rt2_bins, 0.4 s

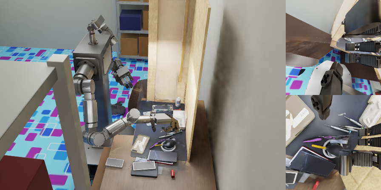R 492 -261 81, -1 -2 -100, -100 4 1, 103, tips -60 -38 150, -93 -155 147, -69 -175 144, -6 -90 64. L 181 204 111, 22 -2 -98, 71 -68 17, 21, tips -57 92 118, -57 116 114, -34 141 123, -11 105 31. Camera 494 -1623 1291, -8 82 -56, 99 10 0

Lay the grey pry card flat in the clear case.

0 130 117 127 128 128 130 41 128 128 128 128 128 128 128 128 128 128 128 128 128 128 128 128 128 128 211 128 128 128 128 128 128 128 128 128 128 128 128
